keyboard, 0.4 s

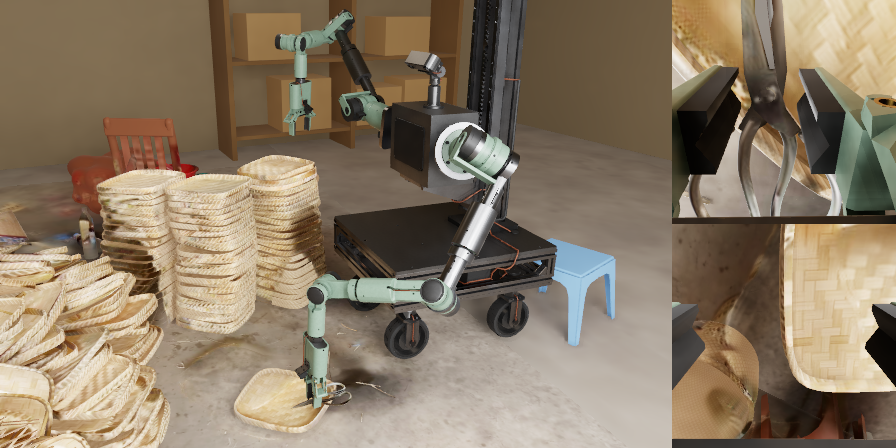R -140 450 2268, -4 99 11, -62 6 -79, 74. L -63 1033 1399, -4 100 3, -45 -4 89, 29. Camera 1094, 0 34 94, 100 0 0

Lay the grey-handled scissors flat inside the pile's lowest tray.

L> a93 r25 w53 k1 e2 x29
